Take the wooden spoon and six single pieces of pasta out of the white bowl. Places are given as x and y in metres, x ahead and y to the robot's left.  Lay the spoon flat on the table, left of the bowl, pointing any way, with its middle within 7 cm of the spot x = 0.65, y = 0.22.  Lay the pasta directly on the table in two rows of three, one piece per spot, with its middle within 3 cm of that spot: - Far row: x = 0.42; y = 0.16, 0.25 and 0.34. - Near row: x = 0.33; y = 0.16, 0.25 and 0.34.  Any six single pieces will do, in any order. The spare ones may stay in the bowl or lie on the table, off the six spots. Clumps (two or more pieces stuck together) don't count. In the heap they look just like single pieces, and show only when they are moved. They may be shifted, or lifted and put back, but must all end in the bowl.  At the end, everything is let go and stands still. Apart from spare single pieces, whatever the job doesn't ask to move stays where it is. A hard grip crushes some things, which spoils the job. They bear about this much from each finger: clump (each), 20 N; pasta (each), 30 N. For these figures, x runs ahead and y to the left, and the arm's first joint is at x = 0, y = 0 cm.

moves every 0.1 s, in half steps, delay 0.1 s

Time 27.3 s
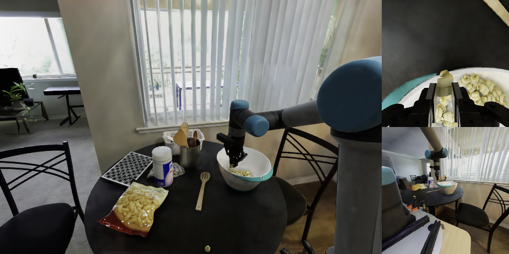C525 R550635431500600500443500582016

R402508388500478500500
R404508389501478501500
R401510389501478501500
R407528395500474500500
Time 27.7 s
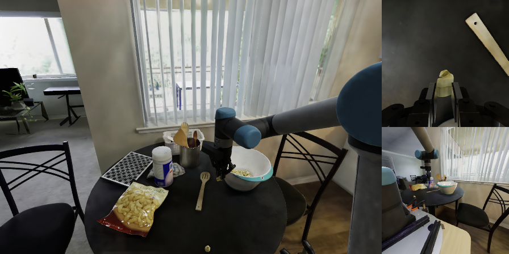C525 R534637413500600500433500574016

R410550397500472500500
R432590418500472500500
R447614434500474500500
R467636456500474500500
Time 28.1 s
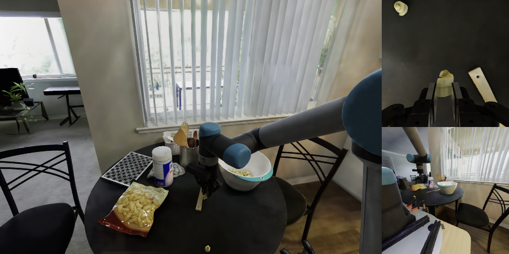C525 R517648394500600500420500560016

R473642464500472500500
R486634476500480500500
R491622483499490499500
R497588492
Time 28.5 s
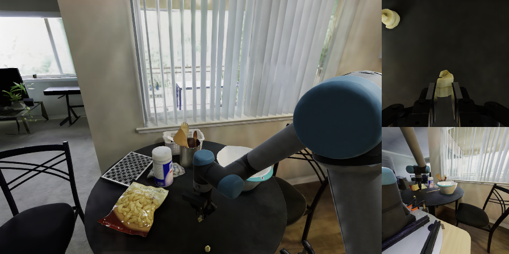C525 R513672388500600500412499548016

R498562493
R500528494
R500512494
R501502496
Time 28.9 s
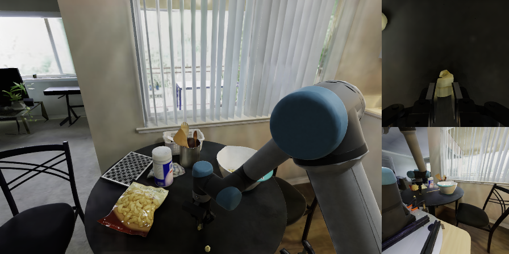C525 R512682388500600500412500548016

R501502496
R500502497
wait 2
R501500499500500500540
R501498499500500500540
R500496500500500500540
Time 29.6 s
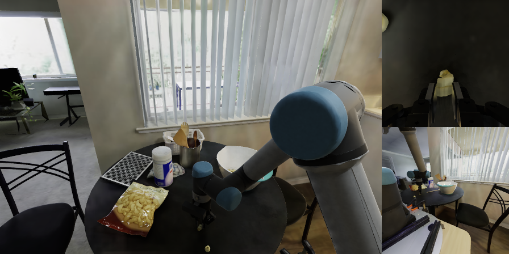C525 R513683387500600500412500548023

R499496501500500500533
R499498501500500500520
R499498501500500500508
hold
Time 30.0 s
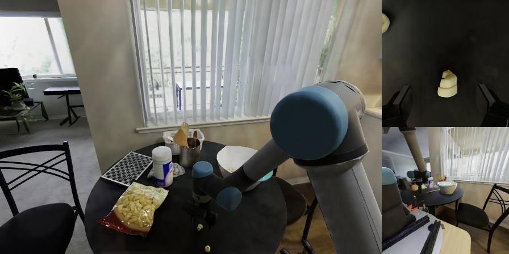C525 R513682387500600500412500548062

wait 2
R499468501
R500438500
R505390507501494501500
R510366515501488501500
